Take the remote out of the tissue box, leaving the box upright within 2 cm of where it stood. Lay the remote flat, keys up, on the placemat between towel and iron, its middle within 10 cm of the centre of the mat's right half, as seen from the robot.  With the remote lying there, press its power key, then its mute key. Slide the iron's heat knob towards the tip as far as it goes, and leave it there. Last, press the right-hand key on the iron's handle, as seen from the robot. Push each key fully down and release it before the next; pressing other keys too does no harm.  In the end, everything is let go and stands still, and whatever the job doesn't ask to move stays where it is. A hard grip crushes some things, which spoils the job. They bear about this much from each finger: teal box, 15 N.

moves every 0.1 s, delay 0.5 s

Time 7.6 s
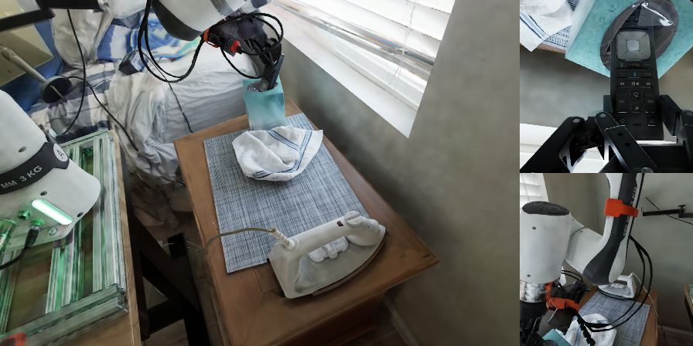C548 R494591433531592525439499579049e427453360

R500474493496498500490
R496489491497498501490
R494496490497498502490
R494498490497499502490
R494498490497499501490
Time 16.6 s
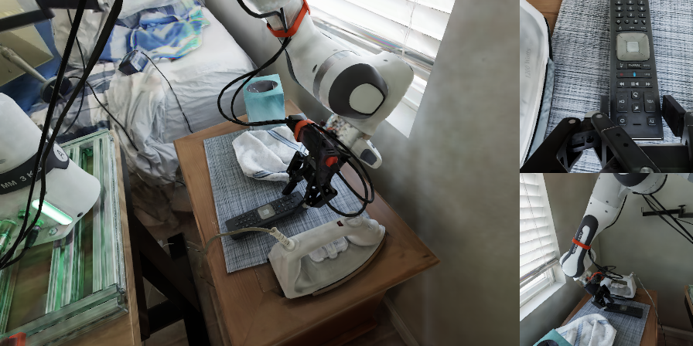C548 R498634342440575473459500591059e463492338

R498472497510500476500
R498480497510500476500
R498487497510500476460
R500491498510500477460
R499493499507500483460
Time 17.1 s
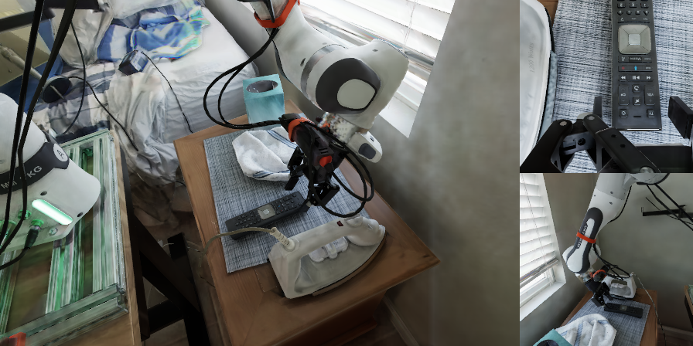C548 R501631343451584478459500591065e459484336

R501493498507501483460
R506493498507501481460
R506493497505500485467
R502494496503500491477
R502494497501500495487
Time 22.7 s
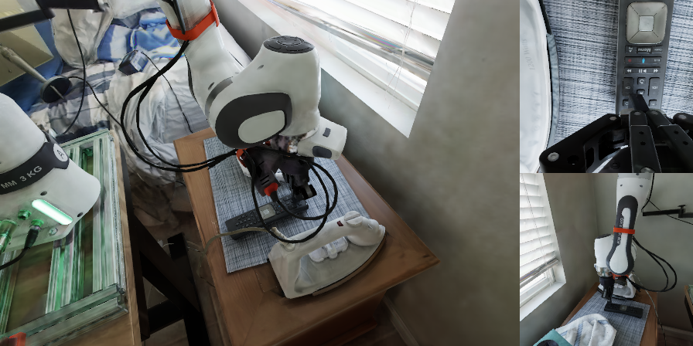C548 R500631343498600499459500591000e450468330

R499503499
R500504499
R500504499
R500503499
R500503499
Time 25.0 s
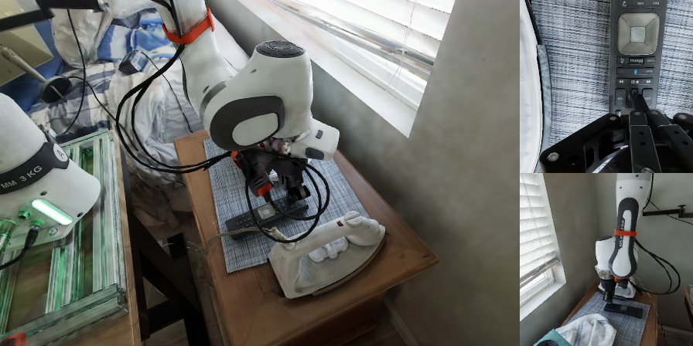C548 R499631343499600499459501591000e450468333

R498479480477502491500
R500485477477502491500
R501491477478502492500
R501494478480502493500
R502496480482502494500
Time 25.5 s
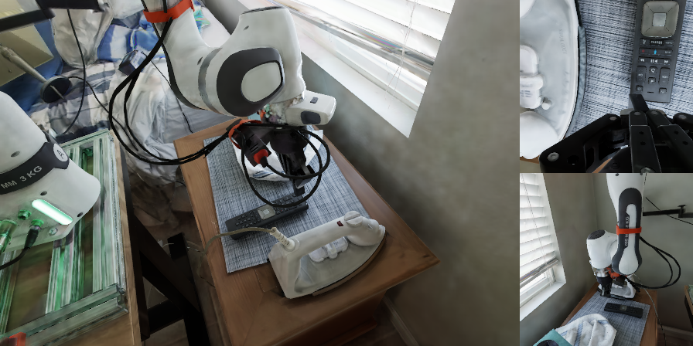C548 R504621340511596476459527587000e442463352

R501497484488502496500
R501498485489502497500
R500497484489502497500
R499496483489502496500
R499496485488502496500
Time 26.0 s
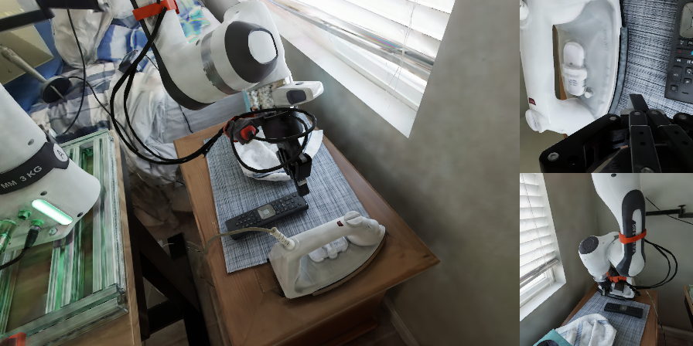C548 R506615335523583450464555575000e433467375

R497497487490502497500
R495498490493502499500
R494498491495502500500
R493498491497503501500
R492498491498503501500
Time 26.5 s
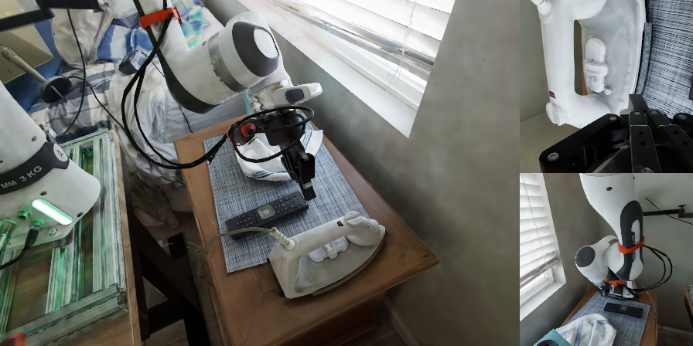C548 R509615332528576441468565569000e430473383

R491498492499503501500
R491499494
R491499496
R493500498
R494499500
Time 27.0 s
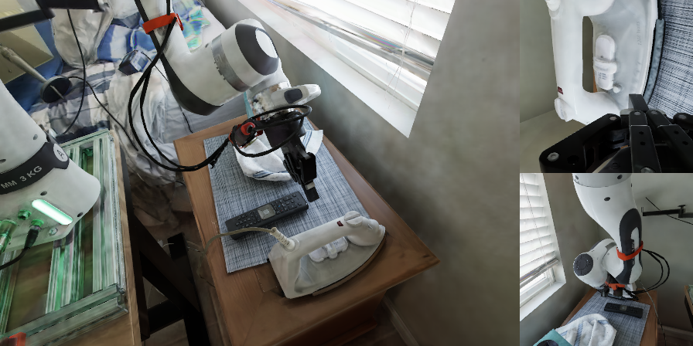C548 R510615331531571436470571564000e428477388

R496499501
R497499502
R498499502
R499499502
hold
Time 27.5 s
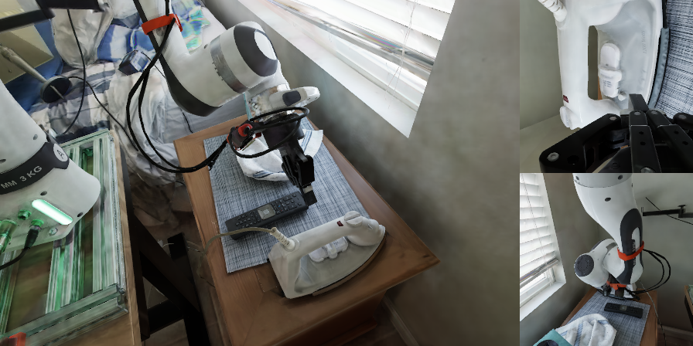C548 R509614328529569434471572563000e428476387

hold
hold
hold
hold
hold
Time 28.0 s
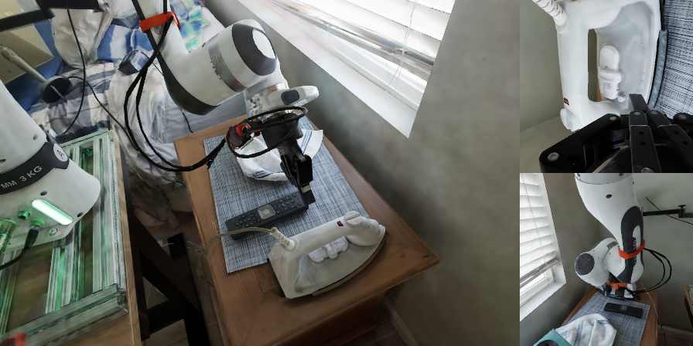C548 R508614329529570435472571564000e428475387

hold
hold
R497505486
R493510473
R491513464
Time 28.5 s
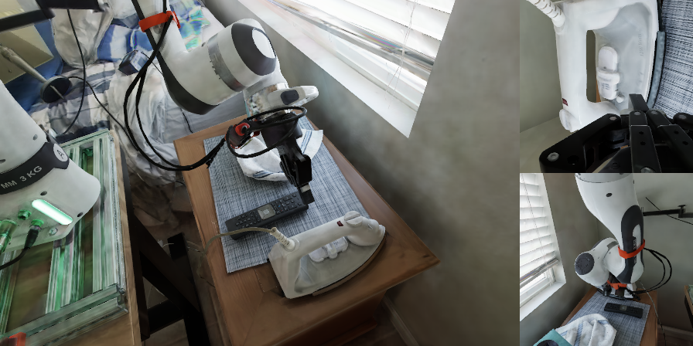C548 R508614329528571435471571565000e428475386

R494513468
R499515471
R503515477
R505514479
R506513482500500497500
R509512485500500497500
R512510488500499497500
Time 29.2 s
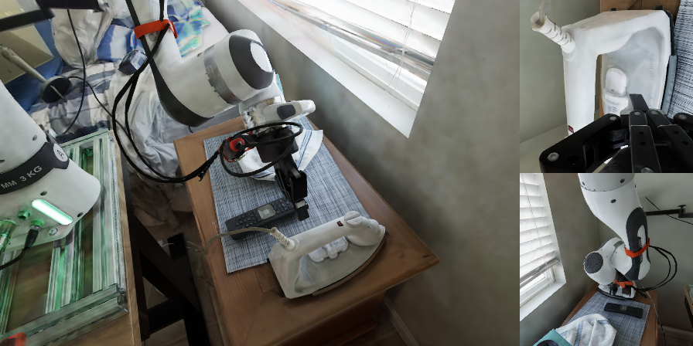C548 R504616320526571435469570564000e430478386

R514510490500499497500
R514509491500499496500
R514510491500499496500
R513510492500499497500
R513507493500499497500
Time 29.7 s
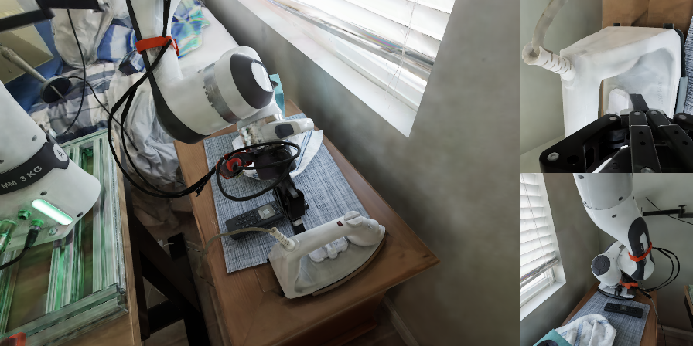C548 R502621314525571435469570565000e433484388

R512505495500499497500
R510504497501499497500
R509504499501499497500
R509504499501499497500
R509503498500499497500
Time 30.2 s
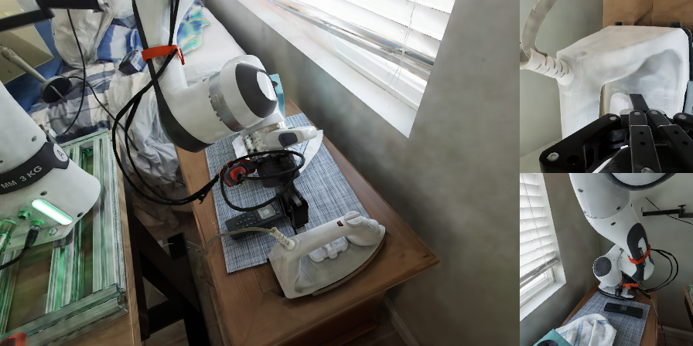C548 R504623311526571434469570564000e435488389

R508502497
R506501498
R503500499
hold
R500498502
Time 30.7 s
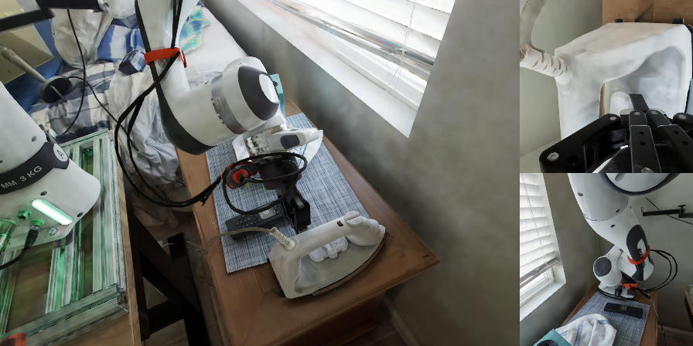C548 R505624311526571435470570565000e436489389

R499498502
R499498502
R498499500
R498499499
R498499499
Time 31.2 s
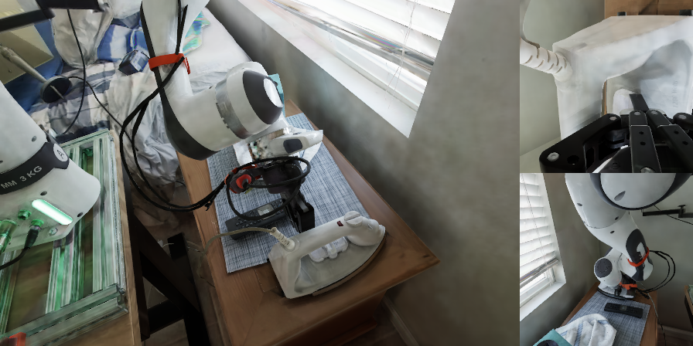C548 R507625310528570435471571564000e436492390

R497499499
R497499499
R501500500
R505501501
R509500503
R512500504
R513501504
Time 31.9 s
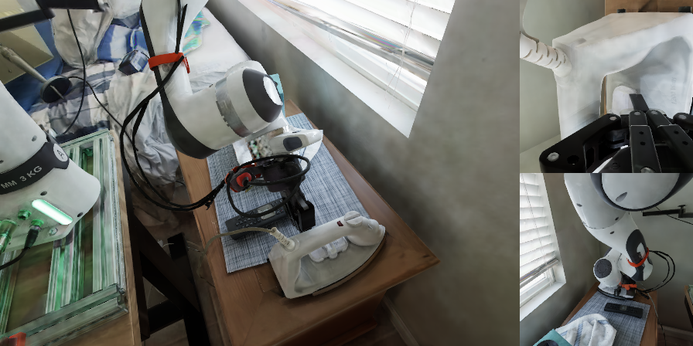C548 R507624311529570435471571564000e435493391

R513502505
R512503506
R512503507
R511502507
R508502507
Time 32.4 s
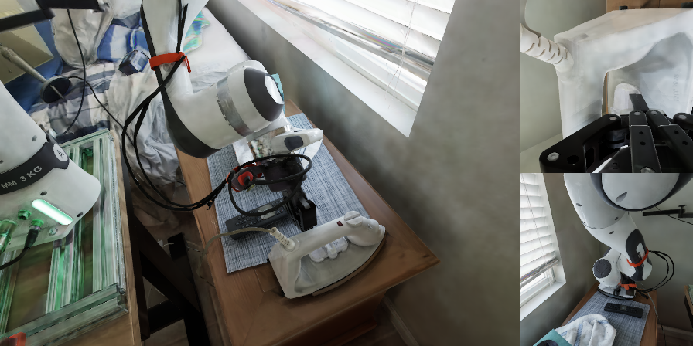C548 R509624311529570434471572563000e436493391

R506501506502501502500
R504501506502501502500
R504501505
R504501505
R503501505
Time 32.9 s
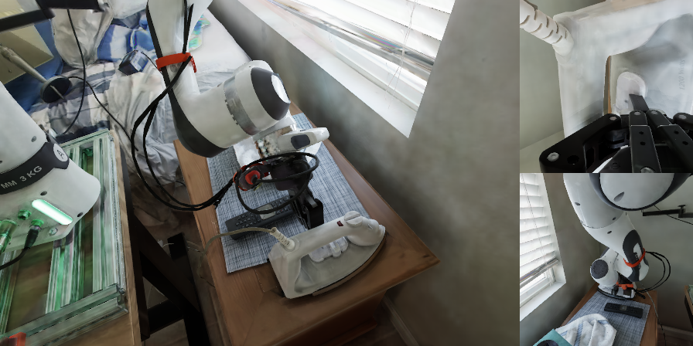C548 R511624311530569434472572563000e437493390

R502501504
R500501502
R500501502
R501501502
R501501502
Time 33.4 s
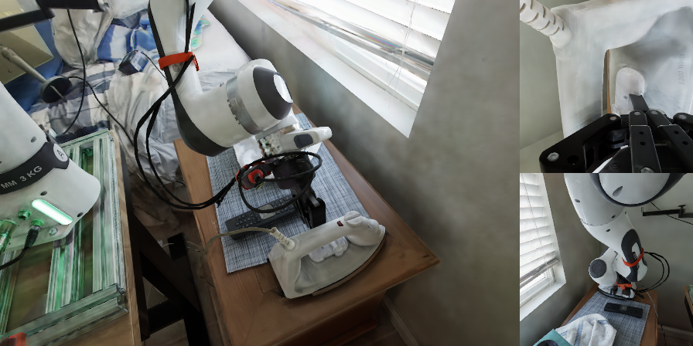C548 R513624312529570434472572564000e438491388

hold
hold
hold
hold
R496491508
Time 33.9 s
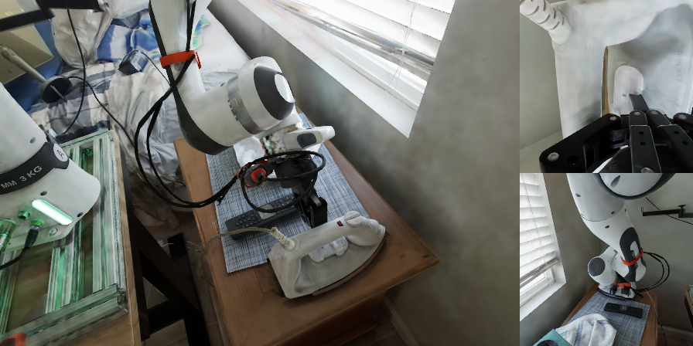C548 R512624313528571435471571565000e439490386

R491482515
R491466525505500503500
R491452533511501506500
R493448524517502510500
R493449512522503513500
R496454499525504515500
R499458491527503515500
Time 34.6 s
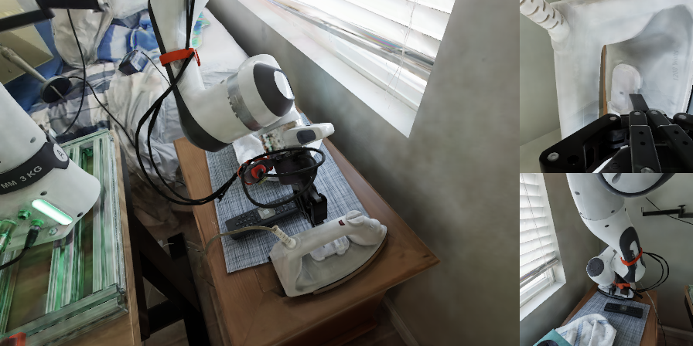C548 R513623315528571435471571564000e438487385

R502466488526502514500
R504475487525501513500
R506488487523501513500
R508500488519501512500
R508509489515500510500
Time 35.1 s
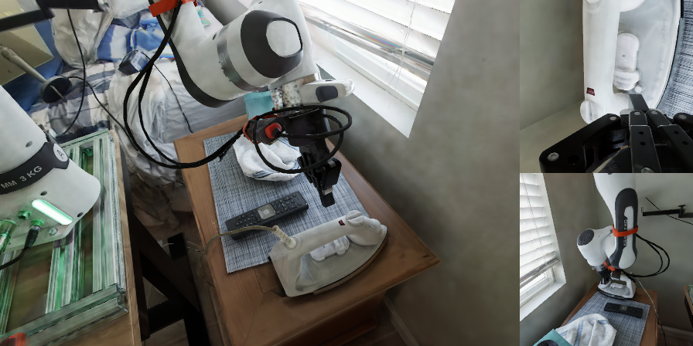C548 R517608323519585450464553577000e436464365

R506515491512500509500
R504519492510501507500
R504521493508501507500
R503522492506501506500
R503522492506501506500
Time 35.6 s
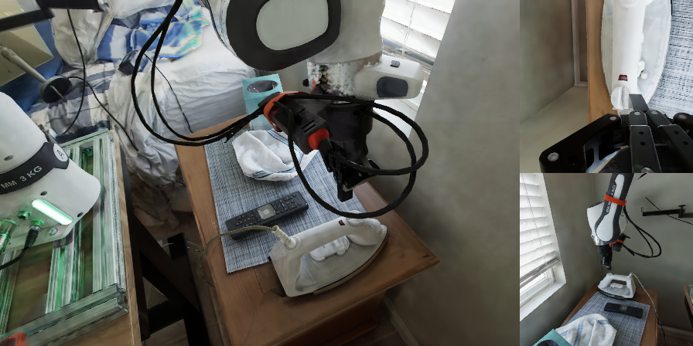C548 R522596317504598478460521589000e435453337

R503522492505502506500
R503521492505502506500
R502520493504502505500
R500520495502502504500
R497520496501502503500
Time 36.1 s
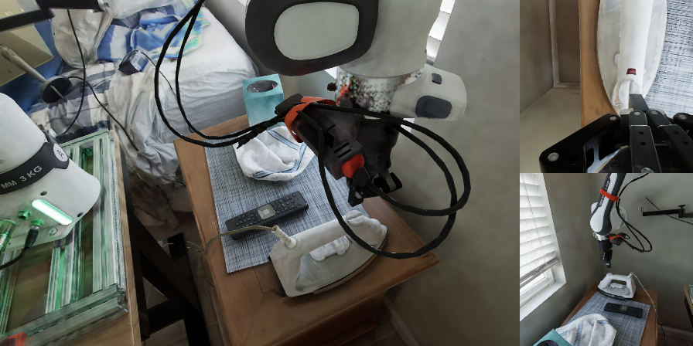C548 R525596315497600491458507591000e438455330

R495519498500502503500
R495519498500502503500
R495518498500502502500
R496516497
R498511497
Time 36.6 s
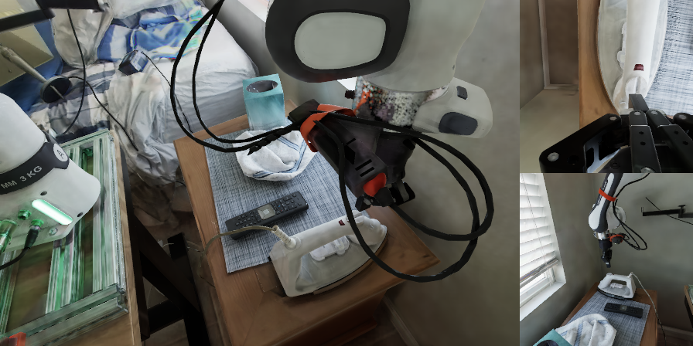C548 R528597313494600496458501591000e441457327

R501505498
R502501499
R502498500
R501498500
hold
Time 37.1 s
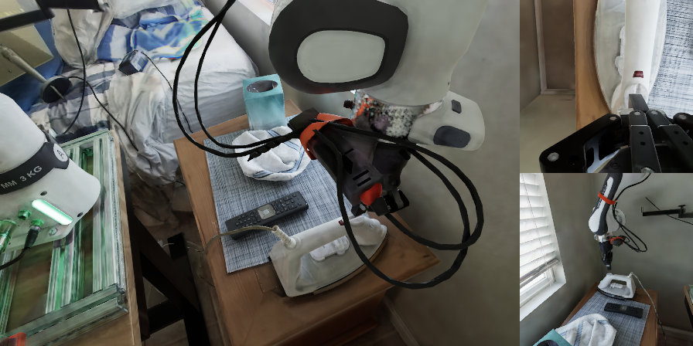C548 R526601313491600496459500591000e442459327

hold
R498499500
R498499500
R498499500
R498499500
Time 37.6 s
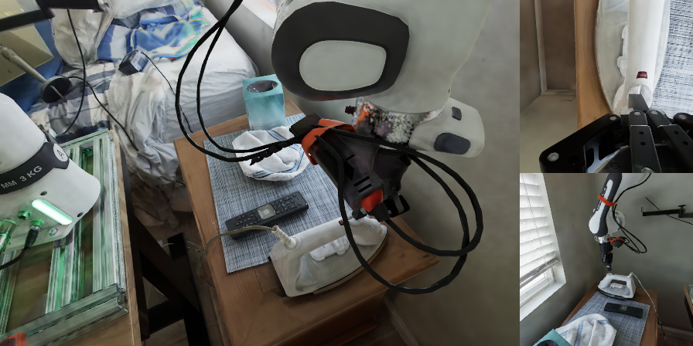C548 R527602312492600496459500591000e443460327

R498499500
R499505501
R500510501
R501514501
R502514501
R502515501
R503514501
R503513501
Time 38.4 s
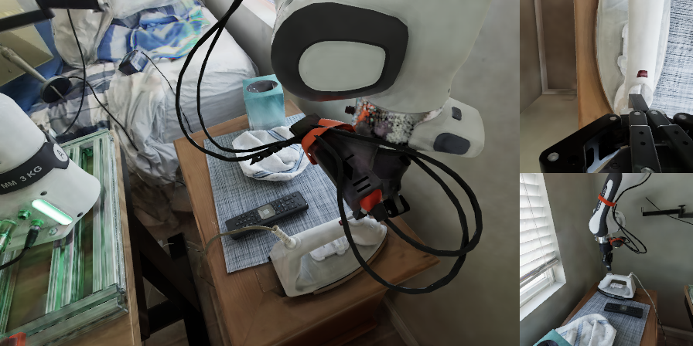C548 R527602312492600496460500592000e443460327

R504513501
R504513501
R504513501
R504512501
R504511501
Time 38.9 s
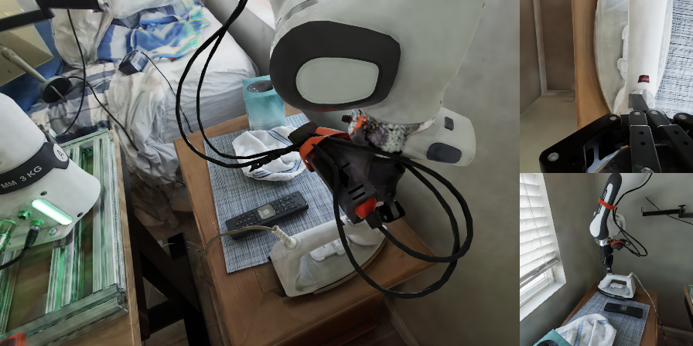C548 R526606312492600496460500592000e445461327

R504510501
R504509501
R504509501
R504509501
R504507501
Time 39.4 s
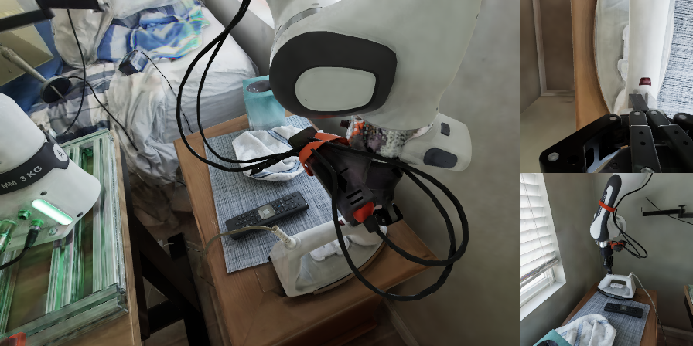C548 R526607312492600496460500592000e446462327

R503505501
R501504502
R499503501
R499503501
R499503501
R499503501
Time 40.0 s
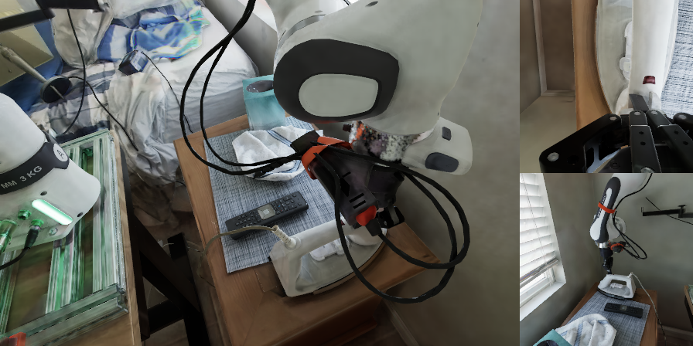C548 R527609312493600496460501592000e447464327

R498503501
R498503501
R498503501
R498503501
R498503501
R498490501
R498476501
R497460504
R494443507
R484432513500500501537
R475426518500500501537
R463427523500500501540
R454430525500500501540
R459447517500500501540
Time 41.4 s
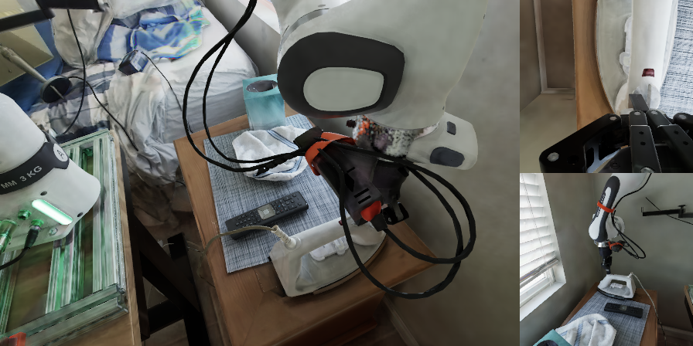C548 R528607313493600496460501591000e445462327

R466462508500500501540
R475476500499500501540
R480484496499500501538
R484487496499500501529
R486486496499499501520
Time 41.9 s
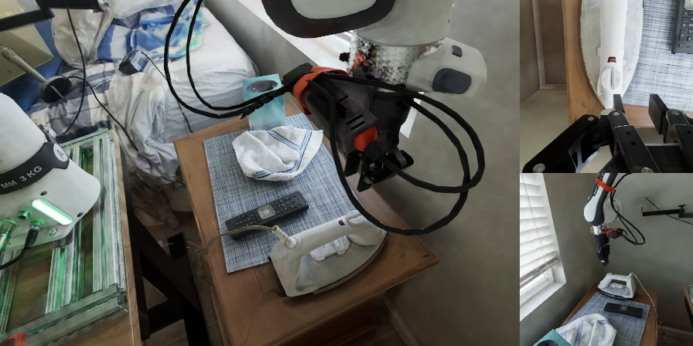C548 R524586322493600497460500592040e434452330

R489485495499499501510
R492486495
R496489496
R498495497
hold
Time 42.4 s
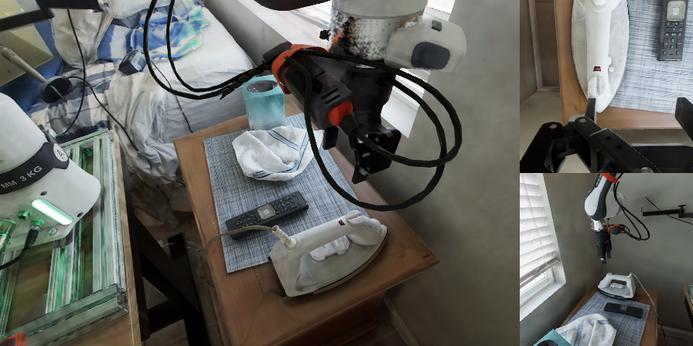C548 R519583323492600497460499592086e428448331

R501503500
R502504501
R503503501
R503503501
R503503501
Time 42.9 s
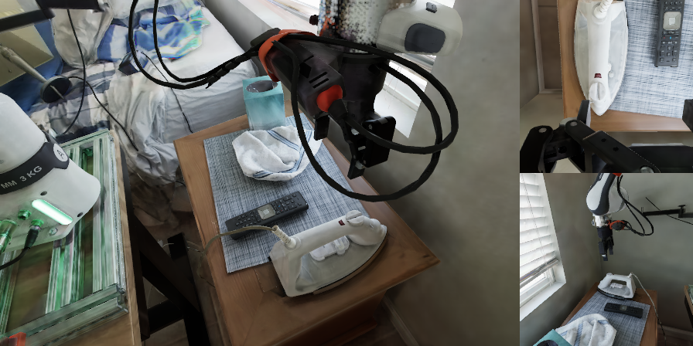C548 R517579322492600496460500591087e425446330

R503503500
R503503500
R504502500
R504501500
R504500499
R504500499
R502500500
hold
